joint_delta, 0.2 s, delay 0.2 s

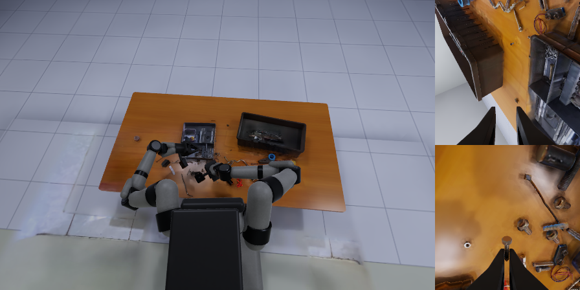R joints -45 36 -85 -124 -30 51 -55, 312 27 61, 11 17 -98, 86 48 18, 4. L joints -13 46 -16 -100 -76 -64 1, 440 110 130, 19 -85 -49, 8 51 -86, 17. Camera -160 -28 1261, 48 2 -87, -1 -100 -2

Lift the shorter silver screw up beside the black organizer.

R496546537507502395518496 L505490513503498489495503
